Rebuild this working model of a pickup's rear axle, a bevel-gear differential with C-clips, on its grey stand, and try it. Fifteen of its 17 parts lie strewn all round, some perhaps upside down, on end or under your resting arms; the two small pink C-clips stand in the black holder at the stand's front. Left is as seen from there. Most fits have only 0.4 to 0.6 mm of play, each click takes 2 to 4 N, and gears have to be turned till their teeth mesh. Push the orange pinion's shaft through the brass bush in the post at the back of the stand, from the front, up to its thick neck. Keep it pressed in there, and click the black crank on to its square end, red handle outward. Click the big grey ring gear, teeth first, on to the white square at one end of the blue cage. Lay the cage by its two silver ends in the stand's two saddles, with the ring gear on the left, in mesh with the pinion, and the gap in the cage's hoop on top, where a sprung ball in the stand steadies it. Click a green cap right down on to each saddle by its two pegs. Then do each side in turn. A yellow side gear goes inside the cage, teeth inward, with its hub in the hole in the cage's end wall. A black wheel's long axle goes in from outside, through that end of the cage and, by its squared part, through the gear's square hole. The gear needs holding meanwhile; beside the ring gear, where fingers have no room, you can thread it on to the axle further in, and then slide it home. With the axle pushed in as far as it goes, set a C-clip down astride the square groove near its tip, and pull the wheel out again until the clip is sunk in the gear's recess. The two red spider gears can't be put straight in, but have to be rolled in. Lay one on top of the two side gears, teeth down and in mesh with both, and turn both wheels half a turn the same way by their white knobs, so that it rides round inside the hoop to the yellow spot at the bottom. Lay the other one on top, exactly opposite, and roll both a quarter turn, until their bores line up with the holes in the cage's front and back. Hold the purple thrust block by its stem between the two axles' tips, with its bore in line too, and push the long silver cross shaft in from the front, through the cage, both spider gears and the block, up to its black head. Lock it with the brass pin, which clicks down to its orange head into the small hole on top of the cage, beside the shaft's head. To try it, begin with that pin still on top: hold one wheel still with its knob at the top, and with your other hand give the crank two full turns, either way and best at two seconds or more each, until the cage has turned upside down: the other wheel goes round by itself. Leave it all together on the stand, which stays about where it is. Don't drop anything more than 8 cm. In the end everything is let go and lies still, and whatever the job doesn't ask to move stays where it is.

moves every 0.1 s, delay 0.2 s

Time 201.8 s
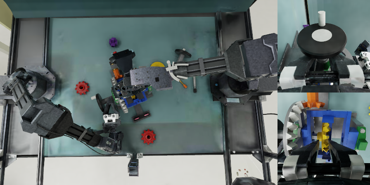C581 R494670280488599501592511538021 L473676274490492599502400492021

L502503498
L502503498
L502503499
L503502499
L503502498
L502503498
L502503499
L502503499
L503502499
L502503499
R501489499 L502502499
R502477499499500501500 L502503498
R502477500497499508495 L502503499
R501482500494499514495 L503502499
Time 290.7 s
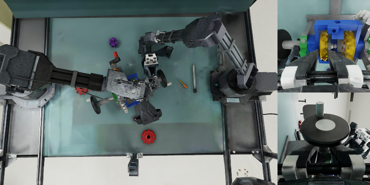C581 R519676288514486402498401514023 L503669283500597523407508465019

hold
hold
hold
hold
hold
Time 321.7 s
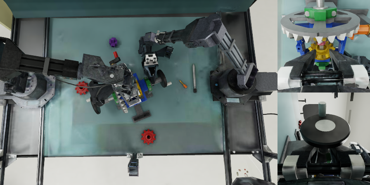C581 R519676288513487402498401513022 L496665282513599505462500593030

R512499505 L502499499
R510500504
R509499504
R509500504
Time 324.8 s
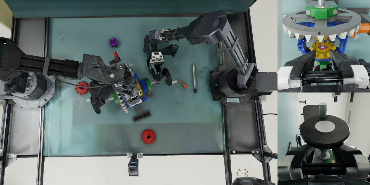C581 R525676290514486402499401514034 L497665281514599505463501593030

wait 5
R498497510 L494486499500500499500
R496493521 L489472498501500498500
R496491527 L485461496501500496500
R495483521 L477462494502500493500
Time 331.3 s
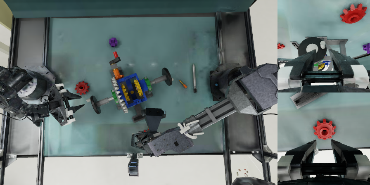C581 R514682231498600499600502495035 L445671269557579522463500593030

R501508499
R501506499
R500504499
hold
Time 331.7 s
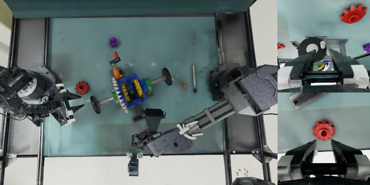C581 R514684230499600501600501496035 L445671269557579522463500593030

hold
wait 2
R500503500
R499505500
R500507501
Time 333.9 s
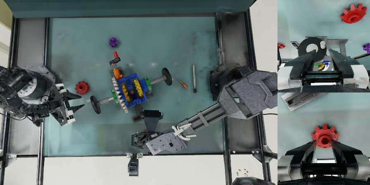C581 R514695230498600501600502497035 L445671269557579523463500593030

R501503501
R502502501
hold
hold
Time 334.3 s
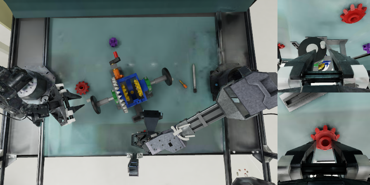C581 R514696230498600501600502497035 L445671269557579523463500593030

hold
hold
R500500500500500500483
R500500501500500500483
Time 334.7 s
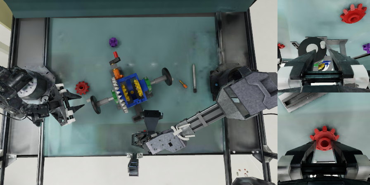C581 R514696230499600501600501497035 L445671269557579523463500593030

R500500501500500500490
R500500501500500500491
R501500501500500500491
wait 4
R499481503
R498463507500498500490
R492449518499496501490
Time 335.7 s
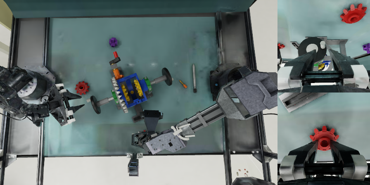C581 R514696230499600501600501497028 L445671269557579523463500593030

R483440528497495503490
R477440538497495503490
R477441542497495503490
R478443543497495503490
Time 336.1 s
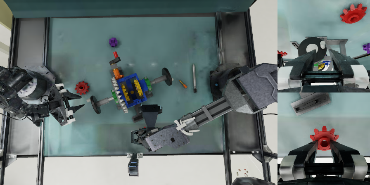C581 R512679241502600502600498506028 L445671269557579523463500593030

R479444542496494504490
R478447545497493504490
R477450547497493503490
R479457545497494503490
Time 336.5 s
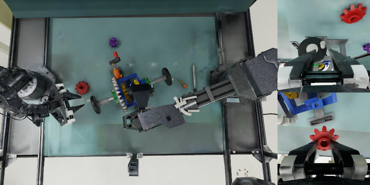C581 R506665256502600499599498516028 L445671269557579523463500593030

R481465540497495503490
R483469536498495503490
R482475536498494503490
R483482534498495502490
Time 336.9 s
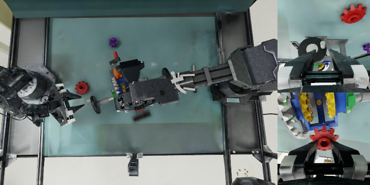C581 R500654270501600497597499524028 L445671269557579523463500593030

R484487531498496502490
R487488525498497502490
R490497514
R493504507
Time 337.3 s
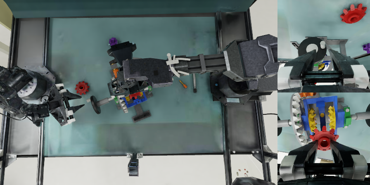C581 R497652279502600495596499530028 L445671269557579523463500593030

R494507503
R496509502
R497509502
R497507504
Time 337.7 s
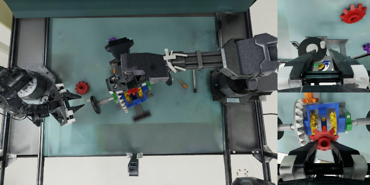C581 R495654281501600495595501530028 L445671269557579523463500593030

R497507503
R497508504
R498505504
R497501504
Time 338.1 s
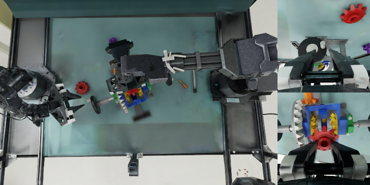C581 R495657281501600495595501530028 L445671269557579523463500593030

R497500503
R498499503
R498498503
R498498502
R498499502
R498499501
hold
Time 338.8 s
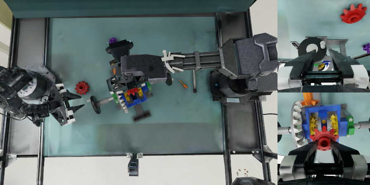C581 R495658282501600494595501530028 L445671269557579523463500593030

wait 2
R499502500500502500490
R499504500500505500490
R499506500499507500490
R500508500499507499490
R501510500499505499490
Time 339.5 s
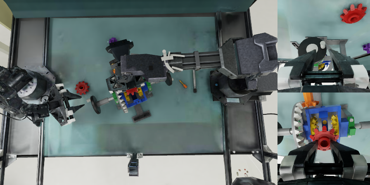C581 R494659282499600494597502525028 L445671269557579523463500593030

R502511500500503499490
R502509499
R502506499
R502503499
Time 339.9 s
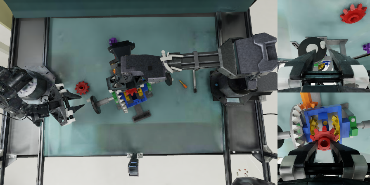C581 R494661282499600493597502522028 L445671269557579523463500593030

R502503499
R502502499
R502502499
hold
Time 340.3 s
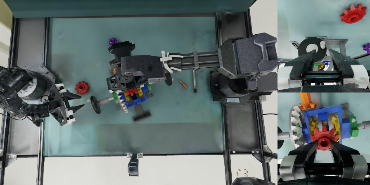C581 R494662282500600493598502522028 L445671269557579523463500593030

hold
hold
R501501500500497500490
R500501499500494501490
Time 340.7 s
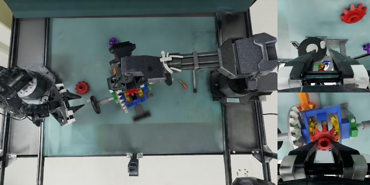C581 R495662282500600494598501522028 L445671269557579523463500593030

R500502500500498500490
R500501500500503500490
R500502499500506500490
R500503499500508499490
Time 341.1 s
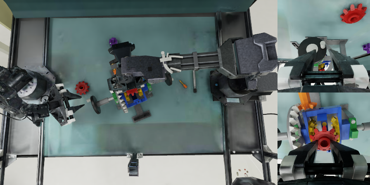C581 R495663282500600494597501523028 L445671269557579523463500593030

R500502499500502500490
R500503499500496500490
R500504499500495501490
R500505499500497500490
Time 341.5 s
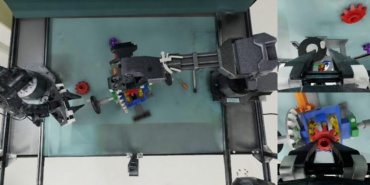C581 R495664282500600494598501519028 L445671269557579523463500593030

R500504499
R500504499
R500505499
R500505499
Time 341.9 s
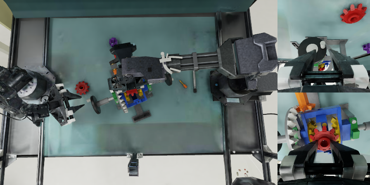C581 R495665282500600494598501520028 L445671269557579523463500593030

R500504499
R501503499
R501503499
R500501498
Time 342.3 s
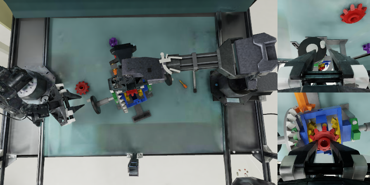C581 R495666282500600494598501520028 L445671269557579523463500593030

hold
hold
hold
hold
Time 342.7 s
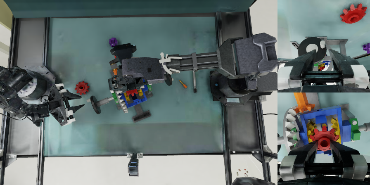C581 R495666282500600494598501520028 L445671269557579523463500593030

hold
R499500499
R499499499
R499499500500500501514
R499498500500500501509
R499499500500500501506
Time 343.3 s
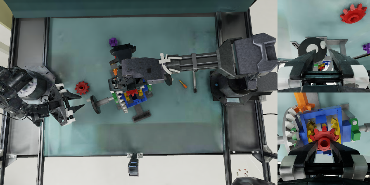C581 R495666282500600494598501521030 L445671269557579523463500593030

hold
hold
R500498500
hold
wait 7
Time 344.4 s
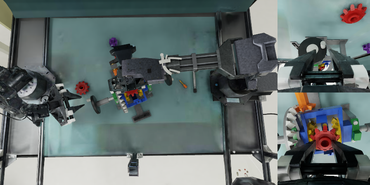C581 R495666282500600494598502521037 L445671269557579523463500593030

hold
R501482500
R501465500
R506463502502494503500
R511469503503488507500
R517482505505484508500
R519493505505483508500
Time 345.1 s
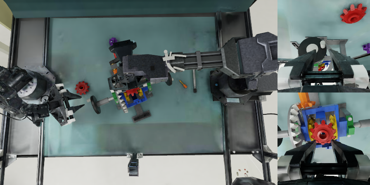C581 R497657282497600495596504528037 L445671269557579523463500593030

R520498505505482508500
R521500506505481508500
R521500506505481508500
R521501506505481508500
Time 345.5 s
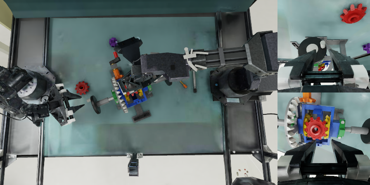C581 R504654283488599499586511550037 L445671269557579523463500593030

R521502506505481508500
R520503505505481508500
R521503505505481507500
R521503506505481507500
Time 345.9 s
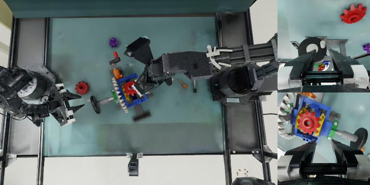C581 R513654285476597500567516572037 L445671269557579523463500593030

R520504507505481507500
R520505508505482508500
R520505508504482508500
R520505509504483507500
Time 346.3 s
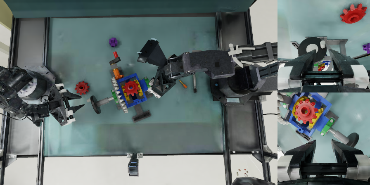C581 R521653286465594499544517588037 L445671269557579523463500593030

R519505508504483507493
R520506508504483506493
R520506508504483507495
R520507507504483506500
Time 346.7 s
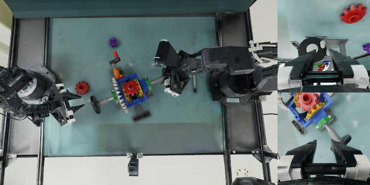C581 R528653288457590496522515596031 L445671269557579523463500593030

R519507507504483506500
R519510507503483506500
R519514507503484506500
R519517507503484506500
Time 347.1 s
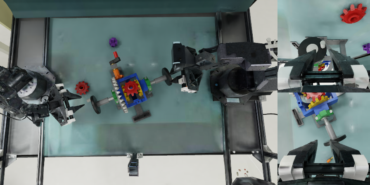C581 R536654290449585489493508599030 L445671269557579523463500593030

R518521506502485505500
R517524506501486505500
R512526505500491503500
R508525503499495501500
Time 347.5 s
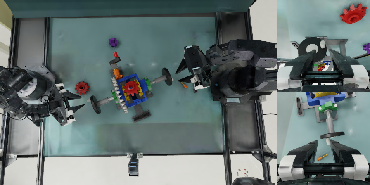C581 R543659292444581483471500596030 L445671269557579523463500593030

R505524501498497499500
R503520501498498498500
R502518503498500498500
R502517502498500498500
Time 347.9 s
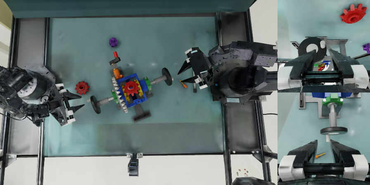C581 R546664292443580480464497593030 L445671269557579523463500593030

R502517502497500498500
R502516502497500497500
R502516502497500497500
R501514502498501497500
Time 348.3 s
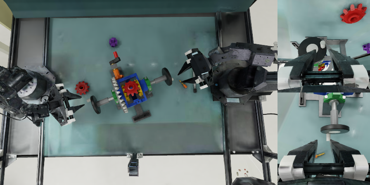C581 R546667292442579479462496592030 L445671269557579523463500593030

R500512501497501497500
R500510501497501497500
R500509501497502496500
R500508501497502496500
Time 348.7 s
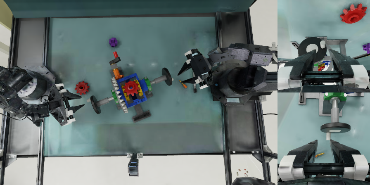C581 R547668293442579479461496592030 L445671269557579523463500593030

R500508501497502496500
R500508500498501496500
R499505501498501498500
R499502501
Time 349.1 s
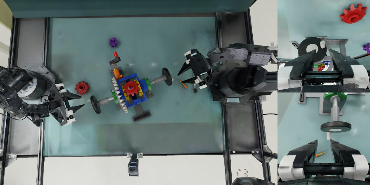C581 R547670293444580478461498592030 L445671269557579523463500593030

hold
hold
hold
hold
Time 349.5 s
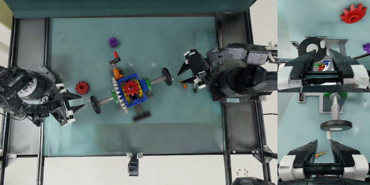C581 R547670293444580478462500593030 L445671269557579523463500593030

R496509501 L505508502
R492518503 L510515504
R490525505 L512520507
R492526505 L511519508
R495519504 L507513506
R496516502 L505510505
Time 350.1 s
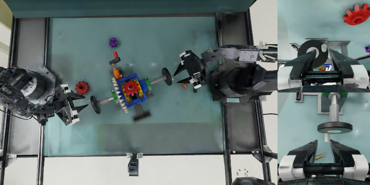C581 R543677294444580477461499592030 L449677269557579522463500593030

R497515501 L504508504
R498514501 L504508505
R498512500 L503507505
R501508499 L502504504
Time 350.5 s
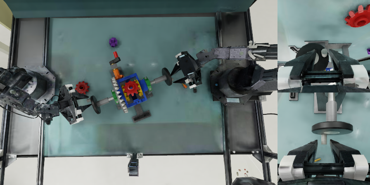C581 R541682295444580478462499592030 L451679270557579522464500593030

R501507498 L500503503
R499507497 L499502503
R499509496 L499501503
R499509495 L499501503
